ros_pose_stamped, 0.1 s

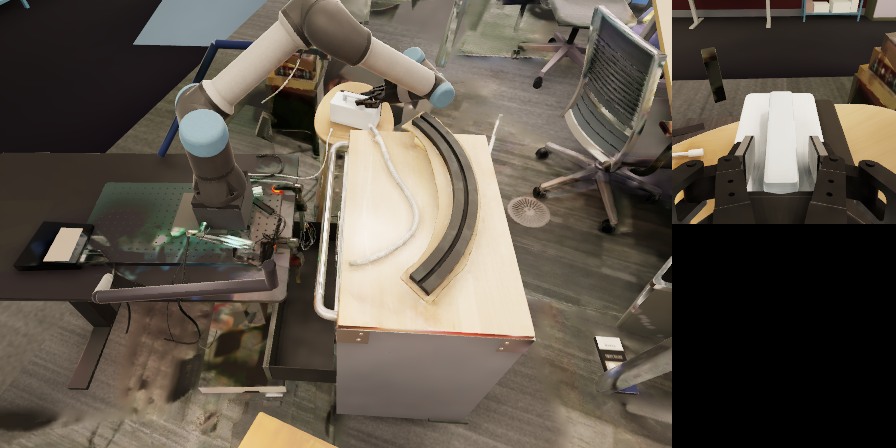R 409 491 711, -85 31 -42, 34 94 -1, 41. Camera 378 -837 1631, -3 62 -78, 100 5 0
pose: {position: {x: 0.4093, y: 0.4911, z: 0.7110}, orientation: {x: -0.149, y: -0.830, z: -0.091, w: 0.530}}
gripper: {position: 0.0409}

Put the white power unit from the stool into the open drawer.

pose: {position: {x: 0.4096, y: 0.4911, z: 0.7108}, orientation: {x: -0.148, y: -0.830, z: -0.091, w: 0.530}}
gripper: {position: 0.0008}
